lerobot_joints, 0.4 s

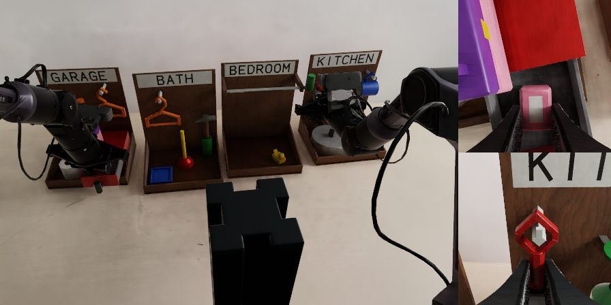R joints -7 127 -65 -4 -48 2, 579 -282 136, 98 7 -17, 7 -100 0, 10. L joints -10 114 -72 -3 32 5, 437 237 59, 34 -6 -94, -17 -99 0, 23. Camera -132 -8 579, 76 -5 -65, -7 -100 0
{"right_j1.pos": -6.7, "right_j2.pos": 127.1, "right_j3.pos": -65.2, "right_j4.pos": -3.7, "right_j5.pos": -48.1, "right_j6.pos": 1.8, "right_grip.pos": 10, "left_j1.pos": -10.2, "left_j2.pos": 113.7, "left_j3.pos": -71.9, "left_j4.pos": -2.5, "left_j5.pos": 32.3, "left_j6.pos": 4.5, "left_grip.pos": 23}

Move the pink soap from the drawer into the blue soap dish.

{"right_j1.pos": -6.7, "right_j2.pos": 127.1, "right_j3.pos": -65.2, "right_j4.pos": -3.7, "right_j5.pos": -48.1, "right_j6.pos": 1.8, "right_grip.pos": 0, "left_j1.pos": -10.2, "left_j2.pos": 110.8, "left_j3.pos": -73.2, "left_j4.pos": -2.3, "left_j5.pos": 36.7, "left_j6.pos": 4.4, "left_grip.pos": 13}
